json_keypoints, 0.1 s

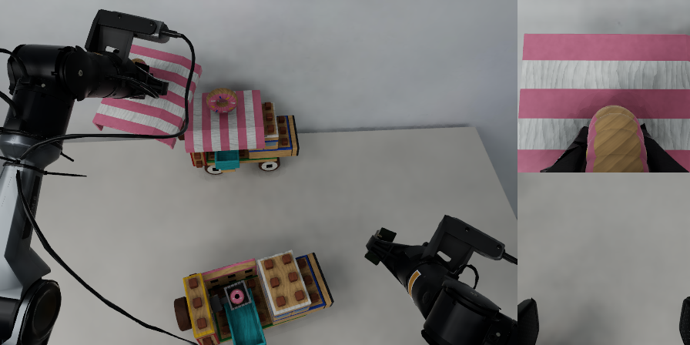R 232 -223 211, 64 -12 -76, -46 -86 -24, 78. L 501 188 340, 68 -18 -71, -30 -95 -5, 22. Camera 14 15 800, 54 -3 -84, -5 -100 0
{"right": {"points": [155.9, -208.3, 302.8, 254.8, -180.9, 223.5, 209.9, -265.2, 199.5]}, "left": {"points": [419.2, 209.1, 424.9, 494.5, 168.1, 338.4, 507.2, 207.8, 340.7]}}

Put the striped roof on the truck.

{"right": {"points": [155.9, -208.2, 303.0, 255.0, -180.6, 223.7, 209.7, -265.6, 199.7]}, "left": {"points": [396.2, 187.0, 439.8, 473.0, 147.4, 355.9, 481.1, 165.6, 357.2]}}
